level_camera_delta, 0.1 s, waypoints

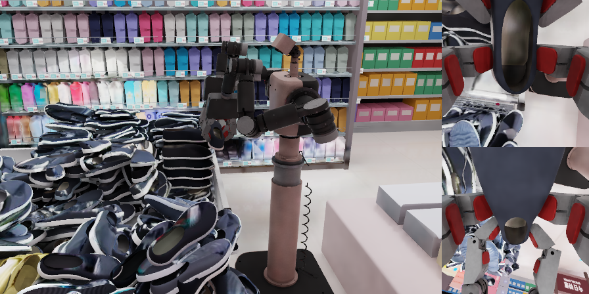R -31 574 1758, -10 93 -36, 96 19 22, 40. L -18 585 1706, -16 88 45, 98 7 20, 33. Camera 1015, 0 34 94, 100 0 0

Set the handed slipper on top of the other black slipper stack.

R500502498500500501463 L498502496499498499469
